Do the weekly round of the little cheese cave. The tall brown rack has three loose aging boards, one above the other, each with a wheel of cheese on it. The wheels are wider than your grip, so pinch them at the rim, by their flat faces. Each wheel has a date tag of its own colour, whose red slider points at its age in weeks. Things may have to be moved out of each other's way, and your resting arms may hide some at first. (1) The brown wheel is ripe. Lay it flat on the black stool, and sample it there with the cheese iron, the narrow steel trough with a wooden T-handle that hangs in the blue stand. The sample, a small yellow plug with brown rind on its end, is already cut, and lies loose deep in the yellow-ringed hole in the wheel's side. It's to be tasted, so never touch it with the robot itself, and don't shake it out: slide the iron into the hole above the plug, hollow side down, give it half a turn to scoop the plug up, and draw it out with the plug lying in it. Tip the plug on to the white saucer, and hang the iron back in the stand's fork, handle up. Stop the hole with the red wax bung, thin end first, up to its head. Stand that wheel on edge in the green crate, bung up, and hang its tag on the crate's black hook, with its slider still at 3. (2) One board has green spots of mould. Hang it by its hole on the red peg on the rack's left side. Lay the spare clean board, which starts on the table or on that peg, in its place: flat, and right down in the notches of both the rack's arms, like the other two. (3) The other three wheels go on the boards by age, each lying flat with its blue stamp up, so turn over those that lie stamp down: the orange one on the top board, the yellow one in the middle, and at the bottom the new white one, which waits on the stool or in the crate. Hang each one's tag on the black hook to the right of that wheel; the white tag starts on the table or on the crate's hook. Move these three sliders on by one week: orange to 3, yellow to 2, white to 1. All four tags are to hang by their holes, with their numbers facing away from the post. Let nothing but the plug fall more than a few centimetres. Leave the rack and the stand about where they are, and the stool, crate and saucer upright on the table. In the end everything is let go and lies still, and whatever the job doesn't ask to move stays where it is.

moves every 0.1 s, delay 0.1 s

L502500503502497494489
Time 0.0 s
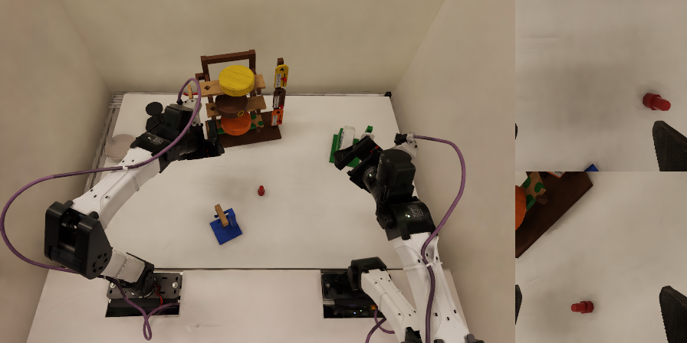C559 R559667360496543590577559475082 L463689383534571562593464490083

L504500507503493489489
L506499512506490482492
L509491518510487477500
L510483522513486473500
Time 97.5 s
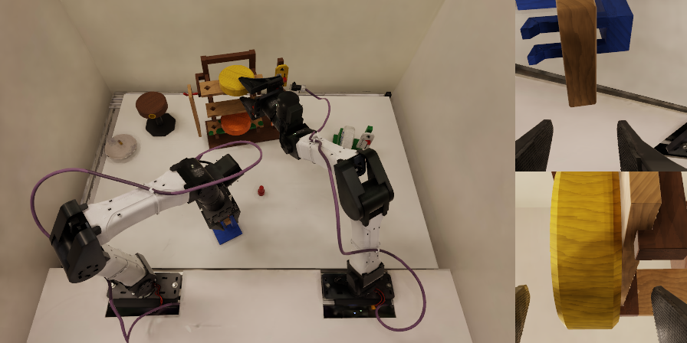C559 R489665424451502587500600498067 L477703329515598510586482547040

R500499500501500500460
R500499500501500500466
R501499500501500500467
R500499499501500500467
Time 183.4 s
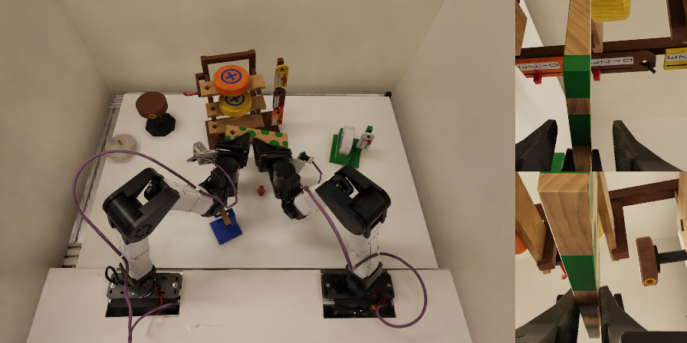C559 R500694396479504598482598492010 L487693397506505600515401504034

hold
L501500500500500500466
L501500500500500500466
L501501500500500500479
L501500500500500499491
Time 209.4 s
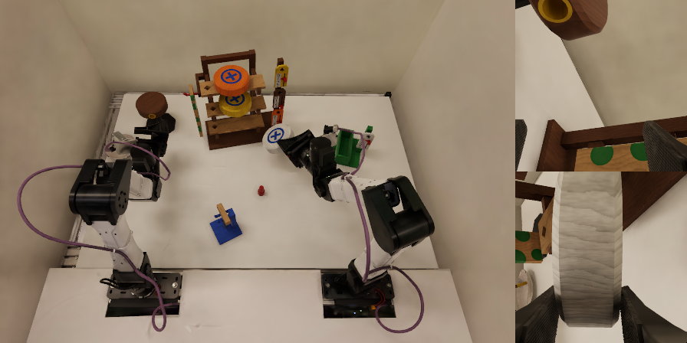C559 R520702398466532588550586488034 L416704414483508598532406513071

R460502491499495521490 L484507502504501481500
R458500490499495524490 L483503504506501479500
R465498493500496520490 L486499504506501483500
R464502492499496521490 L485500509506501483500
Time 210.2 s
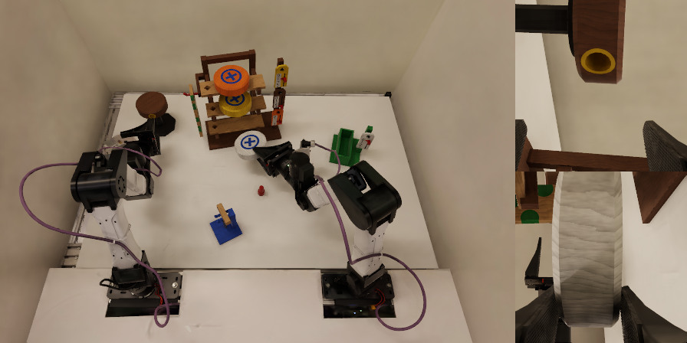C559 R499707393449520584520597489034 L407709420483509598500400509071

R478490511503500515490 L495495513505501497500
R482487512504500513490 L495494509504501499500
R486486512504501510490 L496496504
R489486512504501508490 L496498500
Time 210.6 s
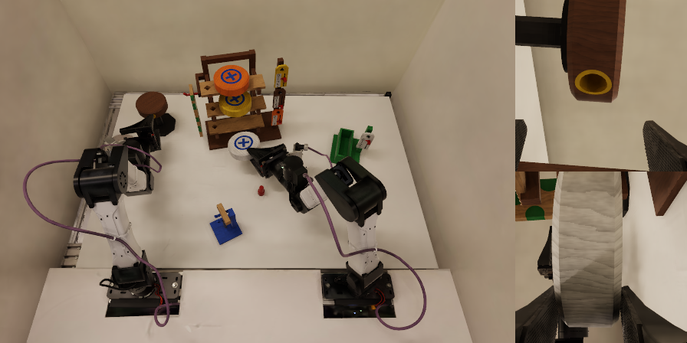C559 R494708395447515584511599489034 L406709424484506598497400506071

R490489513503501506490 L496498499
R490492513502501505490 L496499499
R491495513502501504490 L496498499
R492497513501501504490 L496498499
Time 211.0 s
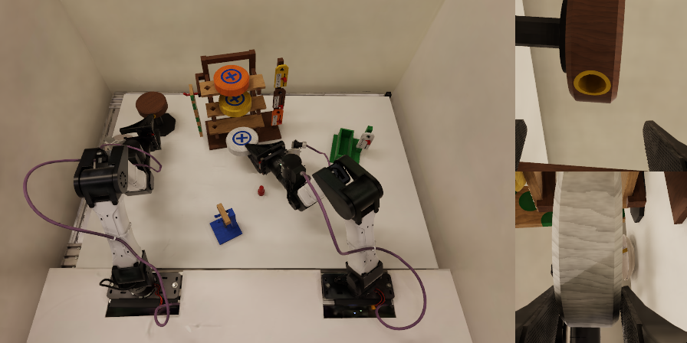C559 R493706397447511584507599492034 L406709424484506599497400506071

R494497510501501503490 L496498499
R495497508501501503490 L498499499
R496496506501501503490
R496496506501500503490
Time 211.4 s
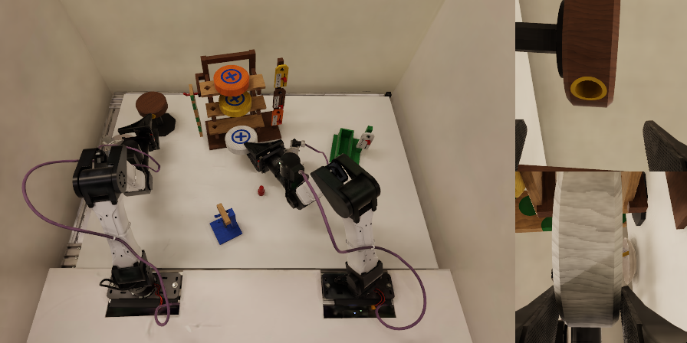C559 R492706399448510585507599492034 L405708424484505599497400504071

R496496506501500503490
R496496506501500503490
R496496505
R498497503
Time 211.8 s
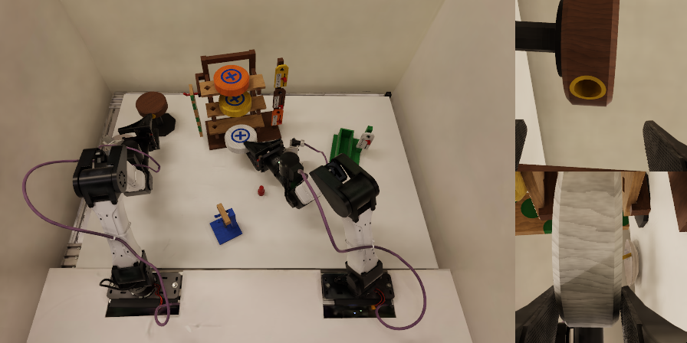C559 R491706400448509585505600493034 L405708424484504599497400504071

R499498501
hold
hold
hold
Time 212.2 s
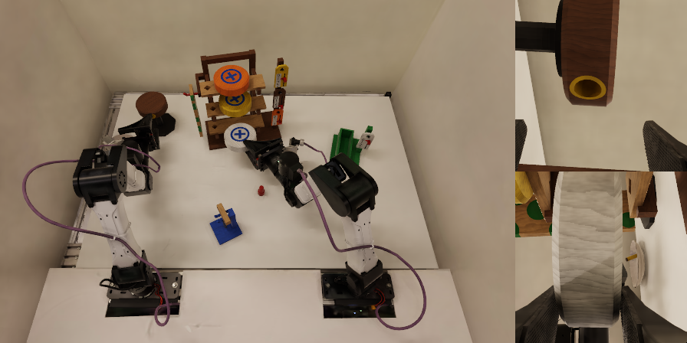C559 R491705400448508585504600493034 L405708424484504599497400504071

hold
R497501509501501500490
R495501518502501501490
R493502528503502501490
R493503532503503502490
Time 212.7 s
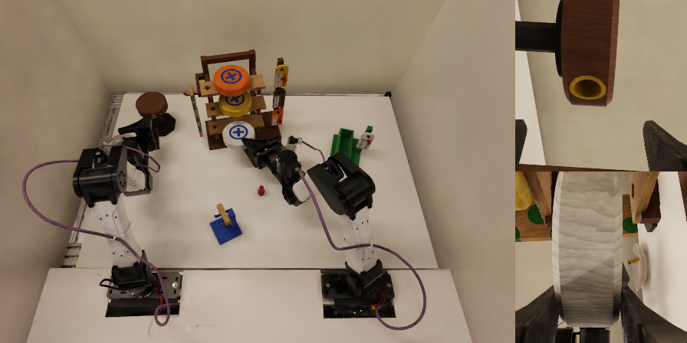C559 R489705403448506585503600495034 L405708424484504599497400504071

R494504533503503502490
R496505533503503502490
R497505531503503501490
R498505527503503501490
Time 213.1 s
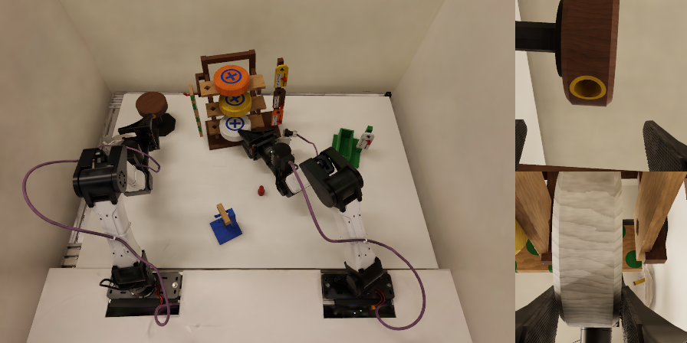C559 R486707415450501586500600499034 L405708424484504599497400504071

R498504521502502501490
R499506516
R500506513
R500507511
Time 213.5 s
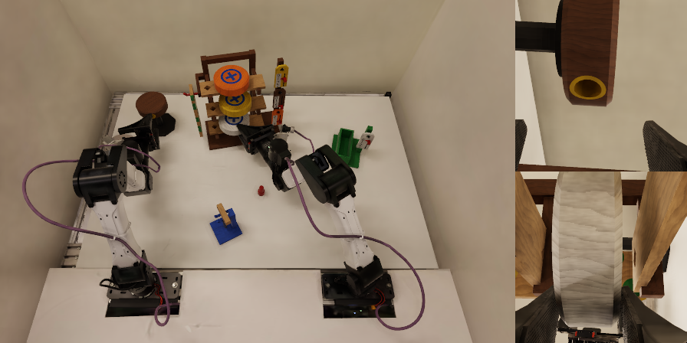C559 R485709420451498587499600501034 L405708424484504599497400504071

R501507510500501500490
R501506507
R501508504
R502508503499501499490
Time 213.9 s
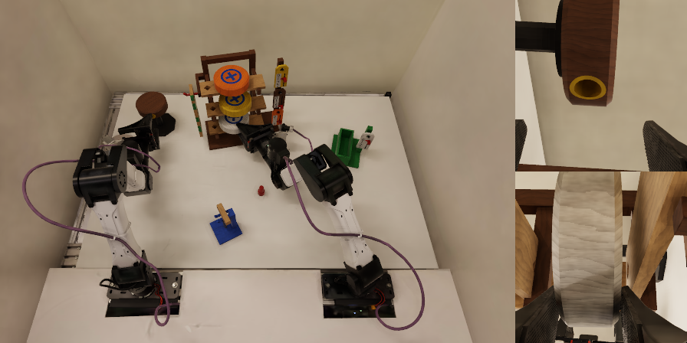C559 R485711423451498587498600501034 L405708424484504599497400504071

R502507503
R502504502
R502502502
R502499502
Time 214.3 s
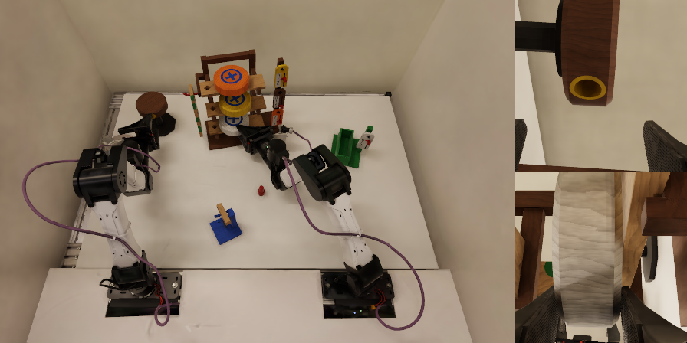C559 R485713423451499587499600500034 L405708424484504599497400504071

R502499502
R502499502
R502499502
R502499502
R502499502
R502500501
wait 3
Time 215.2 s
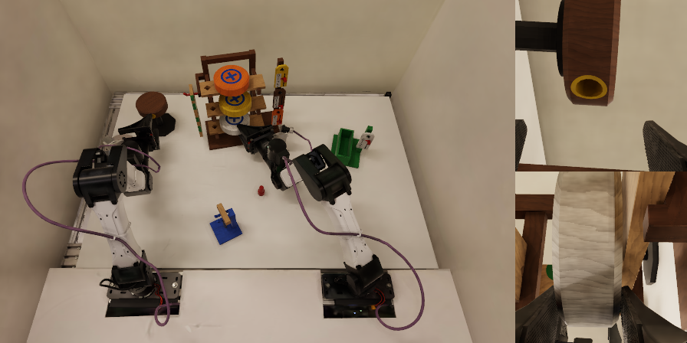C559 R485713423452499588499600501034 L405709424484505599497400504071

hold
R500500500500499499539
R500500500500499499539
R500501500499500499537
R499508499497499498500
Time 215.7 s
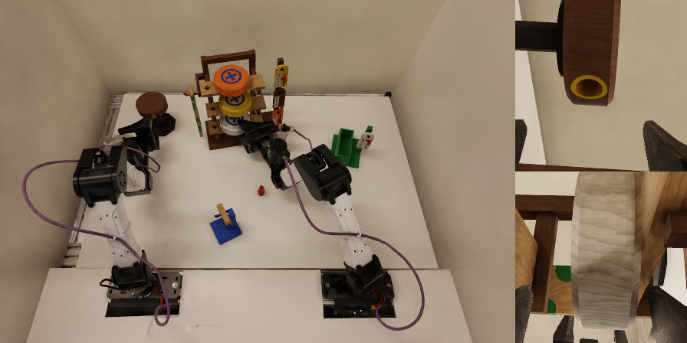C559 R485710424452495588497600504070 L405709424484505599497400504071

R499513498495499497500
R499513498495499497500
R499513498495499497500
R500512495495499497500
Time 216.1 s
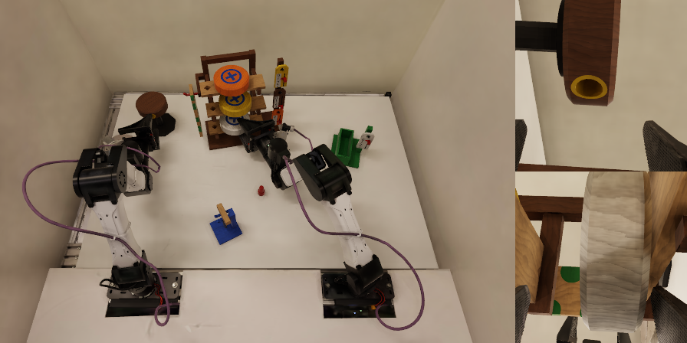C559 R485710424452495588497600504072 L405709424484505599497400504071

R502510493496499497500
R503507492497499497500
R502503493498499498500
R501498495
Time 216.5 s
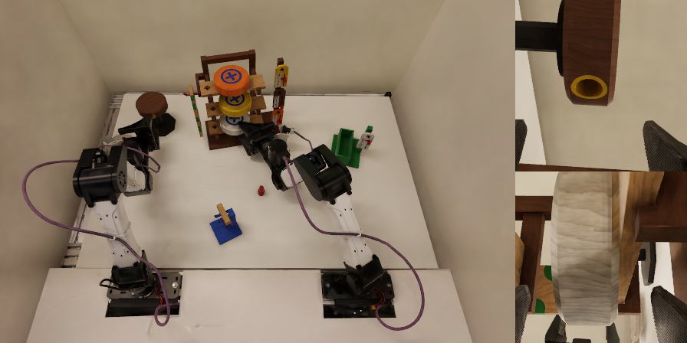C559 R486714423452500588499600500072 L405709424484505599497400504071

R501494496
R500493496
R500493496
R500493497
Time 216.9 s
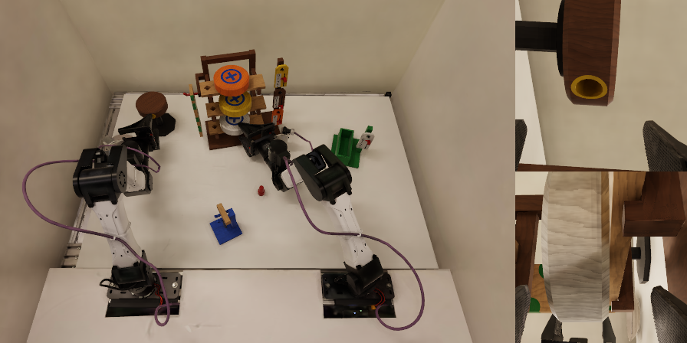C559 R486714422452501588500600499072 L405709424484505599497400504071

R500495498
R500498499
R500502499
R500503499
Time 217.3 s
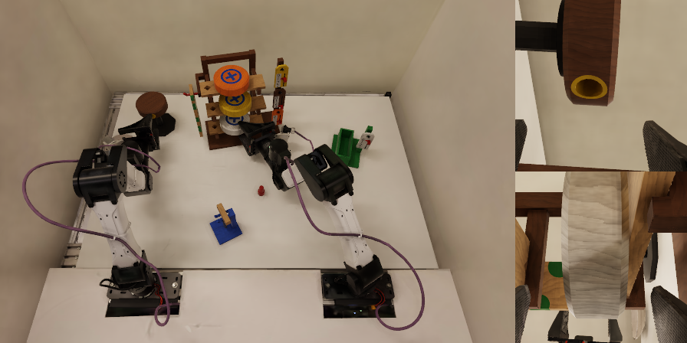C559 R486712422452500588500600500072 L405709424484505599497400504071

R500502500
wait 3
L498500509501500500500
L496500516502500500500
L496499517
L495495520504500500500
L495491519505500500500
L495491519505500501500
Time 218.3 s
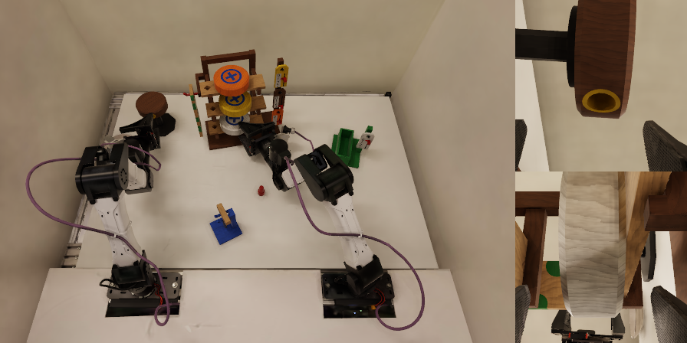C559 R486713422452500588500600500072 L405711428484505599497400504071

L495492517504500501500
L495492515504499501500
L495491515504499501500
L495492515504499501500
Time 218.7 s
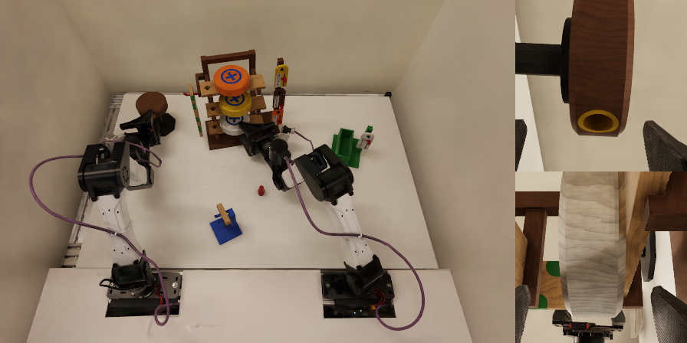C559 R486713422452500588500600500072 L404710431484502599497400502071

L495492515504500501500
L496492512503500501500
L497492509503500500500
L497492507
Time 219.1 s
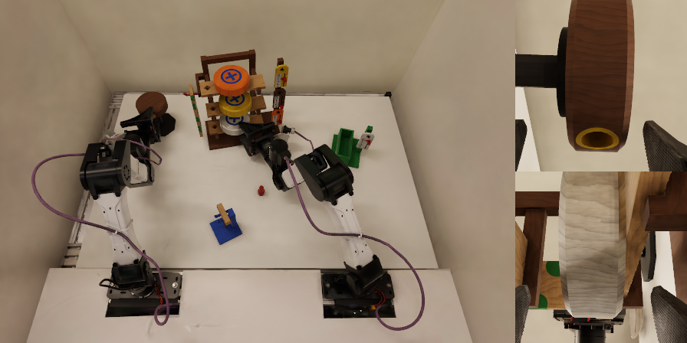C559 R486713422452500588500600500072 L404710434484501599497400500071

L496492506
L497493506
L497493506
L497494505
L497497503
